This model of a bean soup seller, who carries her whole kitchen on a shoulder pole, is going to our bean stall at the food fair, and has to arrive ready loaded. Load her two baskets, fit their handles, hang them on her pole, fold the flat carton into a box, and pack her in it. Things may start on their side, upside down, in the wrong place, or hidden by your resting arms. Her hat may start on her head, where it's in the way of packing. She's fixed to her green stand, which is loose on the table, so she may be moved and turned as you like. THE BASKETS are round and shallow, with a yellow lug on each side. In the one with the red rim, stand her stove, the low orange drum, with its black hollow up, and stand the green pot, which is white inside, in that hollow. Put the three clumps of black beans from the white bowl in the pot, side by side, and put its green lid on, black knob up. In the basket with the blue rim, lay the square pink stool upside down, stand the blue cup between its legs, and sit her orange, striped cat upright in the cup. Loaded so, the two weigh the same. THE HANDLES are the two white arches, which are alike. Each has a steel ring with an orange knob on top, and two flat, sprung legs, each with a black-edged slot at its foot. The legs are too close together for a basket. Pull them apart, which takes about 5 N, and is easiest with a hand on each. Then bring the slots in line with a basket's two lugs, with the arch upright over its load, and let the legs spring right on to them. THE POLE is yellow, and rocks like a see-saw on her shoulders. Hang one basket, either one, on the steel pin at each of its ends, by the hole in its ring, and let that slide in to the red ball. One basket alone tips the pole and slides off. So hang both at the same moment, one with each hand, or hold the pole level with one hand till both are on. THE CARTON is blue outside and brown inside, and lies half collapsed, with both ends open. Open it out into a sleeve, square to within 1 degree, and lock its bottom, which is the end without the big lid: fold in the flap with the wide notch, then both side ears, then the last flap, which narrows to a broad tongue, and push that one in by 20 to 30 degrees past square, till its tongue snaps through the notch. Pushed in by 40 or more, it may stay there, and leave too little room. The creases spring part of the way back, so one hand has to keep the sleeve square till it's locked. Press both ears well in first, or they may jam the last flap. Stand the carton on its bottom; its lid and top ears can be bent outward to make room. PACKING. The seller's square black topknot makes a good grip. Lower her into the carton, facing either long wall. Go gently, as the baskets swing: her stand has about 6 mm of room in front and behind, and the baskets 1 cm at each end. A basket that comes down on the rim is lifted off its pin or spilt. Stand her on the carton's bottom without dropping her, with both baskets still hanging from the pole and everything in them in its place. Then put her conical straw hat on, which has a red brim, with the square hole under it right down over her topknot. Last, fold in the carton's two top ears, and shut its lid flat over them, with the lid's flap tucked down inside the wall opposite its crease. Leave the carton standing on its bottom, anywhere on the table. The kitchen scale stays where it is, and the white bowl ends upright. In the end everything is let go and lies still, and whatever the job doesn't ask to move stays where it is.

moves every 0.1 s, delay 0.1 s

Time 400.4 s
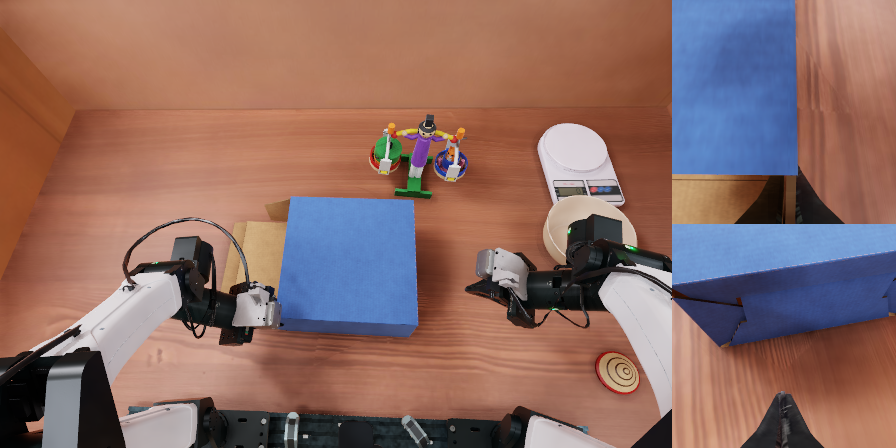C563 R551656297430569519527501596000 L466671286571571495493499400002

hold
hold
R504489516500504501500 L499490503500502502498
R506478531500508501500 L497481506500503503498
R508470542500512502500 L492466517502508509498
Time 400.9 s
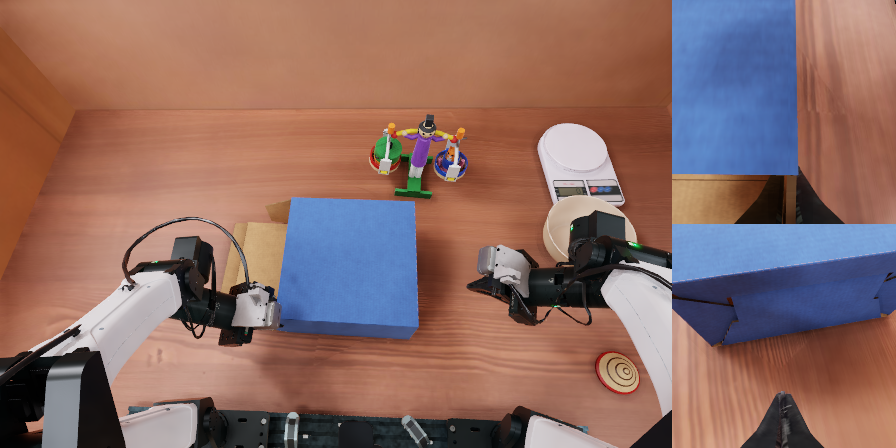C563 R552654300431569521528499596000 L466670285571570492492497400002

R506468543498514504500 L487457529507512515498
R505468544497514505500 L487454540512517519498
R504468544496514506500 L488456542514519521498
R503468544496514507500 L490461538513520522498
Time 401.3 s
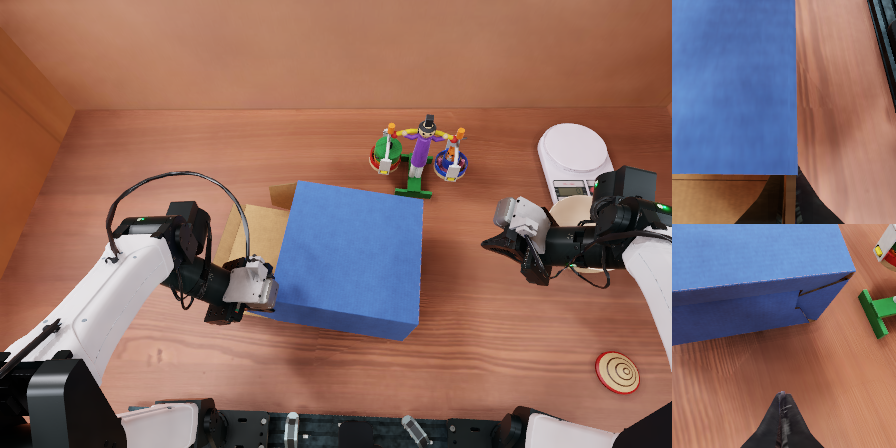C563 R557642315434568532540496591000 L464656291561578483483493402002

R501469544496514507500 L491465537513519522498
R500468544496513507500 L494467534514519522498
R499468545497513506500 L496467533515518521498
R500469546497513506500 L498467529518517520498
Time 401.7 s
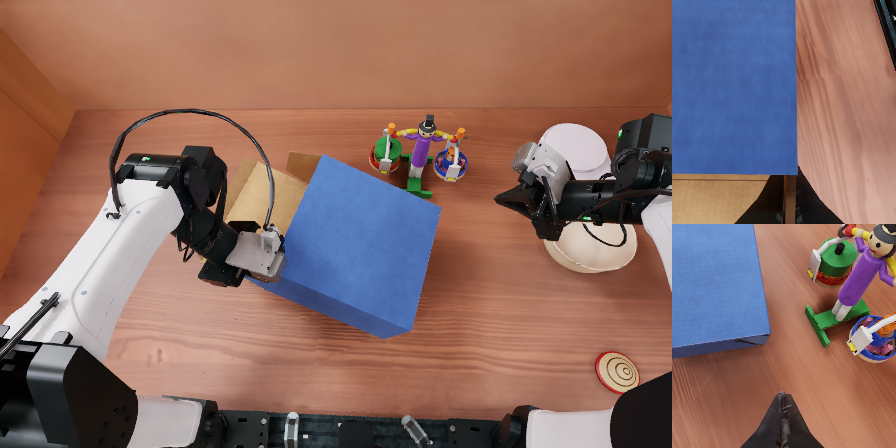C563 R562630330437566542553497585000 L464644301541589480465495406002

R501470546497514506500 L499467528520516519498
R499483531496510504500 L501468524522515519498
R496496515495506503500 L502469522523514518498
R494504505496502502500 L503470519523513518498
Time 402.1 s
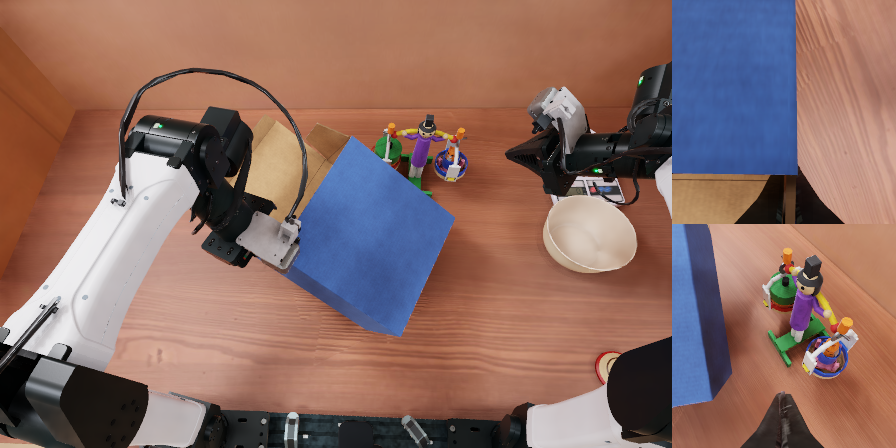C563 R564620342440563549563498578000 L467635307523597490450502413002

R494505503497501502500 L503468517524511518498
R494505503 L504466514524511518498
R493505503 L504465512525510519498
R480495496492509507500 L503464509526508519498
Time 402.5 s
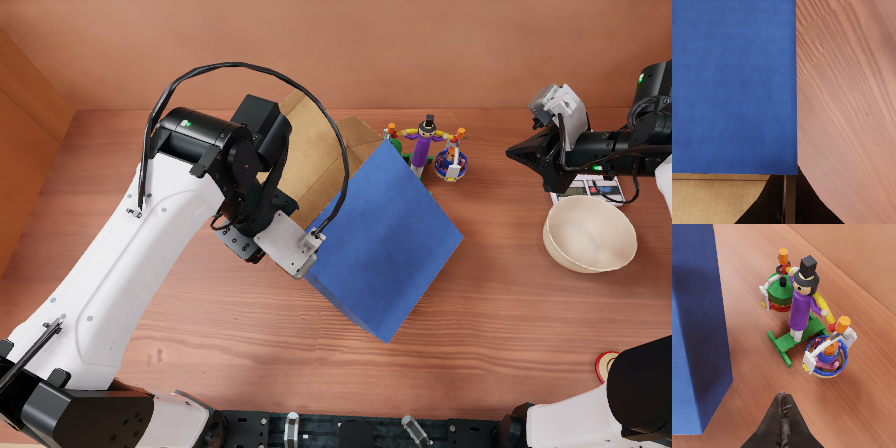C563 R564620342441564550564500576000 L471630309507600503436507424002

R466485490486518514500 L502464507527507519498
R456478483481525519500 L501466505527506519498
R456472478479530522500 L500467504527506519498
R459473478477533523500 L498470502526505519498
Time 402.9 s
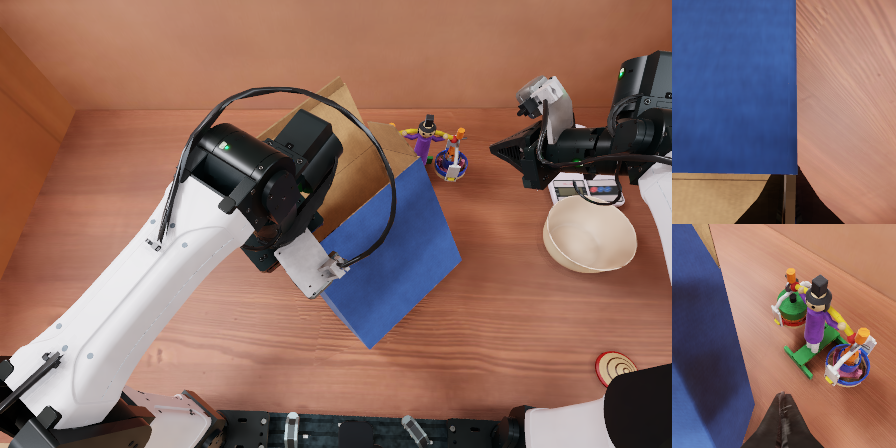C563 R557617341441562552572511569000 L475626307492598518426506433002

R461478479475535524500 L497473499526505520498
R462481480474536524500 L494479497526505520498
R463481481474536524500 L492483496526505520498
R466481483474537524514 L490487499527504518498
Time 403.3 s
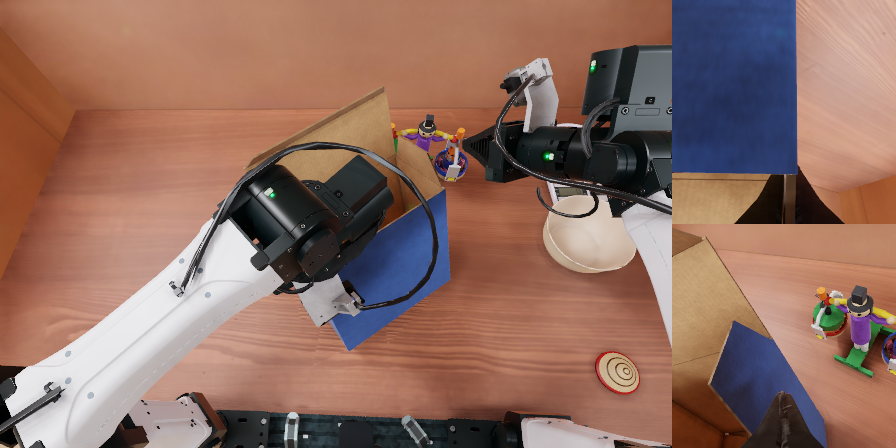C563 R541605334444559558583542537000 L479623302476590537416500445002

R469479485476538524512 L490489502528504517498
R471474486477538523522 L488493507523501513498
R472470485479539523513 L488496511518498509498
R474469487480539523520 L490500512513497507498
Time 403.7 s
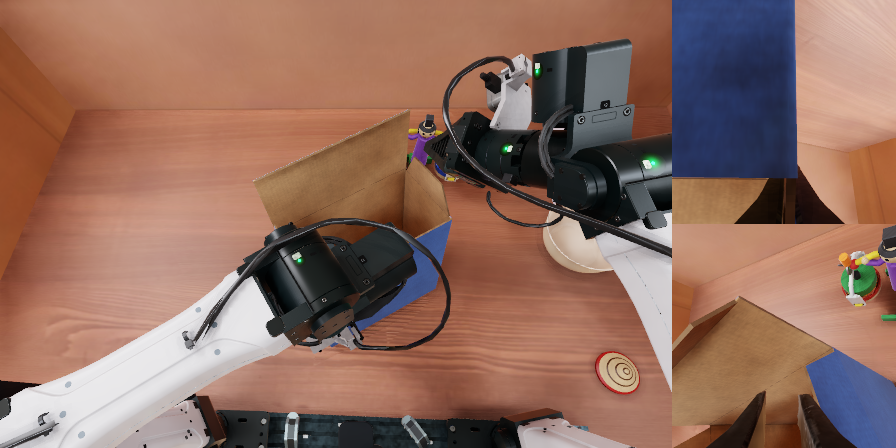C563 R528600329449562559577564498022 L479624299470579553412499452002

R475472489480539523514 L492504510510498505498
R470471489480539523513 L493504509508498505498
R462472489479539522507 L494503508506498505498
R465486500484532517500 L495503508505498505498
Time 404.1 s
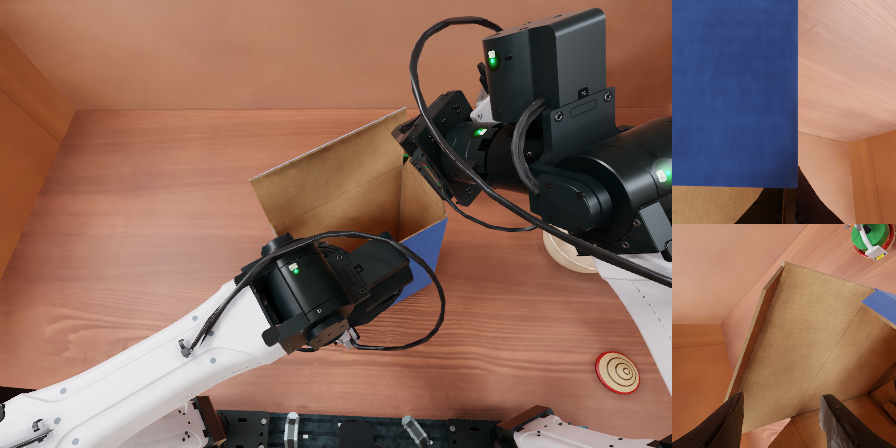C563 R517589321455564562555575462043 L478624299470576557413502451002

R472498513490526513500 L495503508505498505498
R487507514494518507500 L495503508505498505498
R493506509497512503500 L495503508505498505498
R497500504500507502500 L495503507505498505498
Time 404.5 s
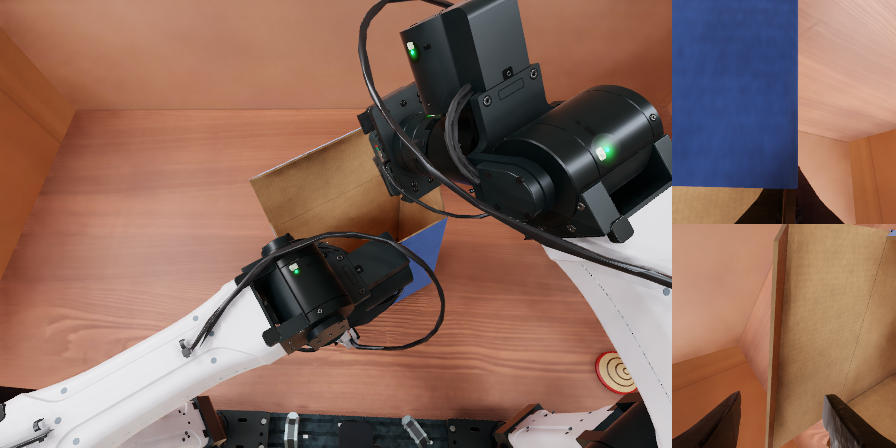C563 R508588323461567563536574443045 L478624299469576557413501451002

R497498503501504501500 L495503507505498505498
R496499502 L495503507505498505498
R496499502 L495503507505498504498
R496500502 L495503507504498504498
